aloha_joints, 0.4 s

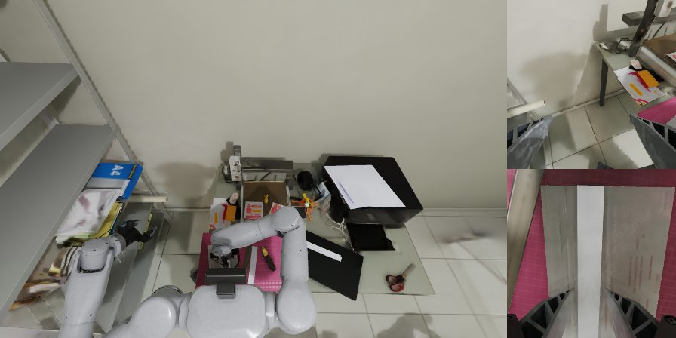R joints -2 -82 -27 -103 -10 -2 64, 265 53 49, 1 0 -100, -16 99 0, 31. L joints 152 -36 -159 -120 -55 42 -37, 350 400 269, 74 -29 -61, -37 -93 0, 83. Camera -77 -55 1219, 63 -3 -78, -1 -100 2
[2.659, -0.632, -2.779, -2.095, -0.964, 0.732, -0.637, 1.00, -0.031, -1.425, -0.473, -1.801, -0.167, -0.027, 1.110, 0.38]

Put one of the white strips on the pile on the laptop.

[2.659, -0.632, -2.779, -2.095, -0.964, 0.732, -0.637, 1.00, -0.071, -1.440, -0.507, -1.763, -0.192, -0.032, 1.082, 0.49]
